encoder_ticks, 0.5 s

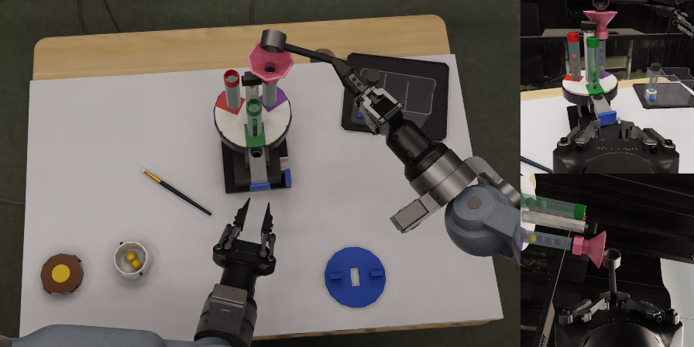R joints 3 36 -70 93 -25 -14 38, 620 -97 279, 79 60 12, -20 7 98, 10. L joints -3 -51 88 -118 -70 -19 -70, 465 28 127, 88 -25 -41, -28 -96 0, 29. Camera 175 44 1147, 32 -2 -95, -7 -100 0
2080,2455,1248,3107,1766,1889,2481,10,2014,1464,3050,703,1254,1835,1248,29

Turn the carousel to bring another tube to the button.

2132,2409,1273,3185,1881,1949,2344,0,1984,1468,2920,629,1120,1950,1187,31
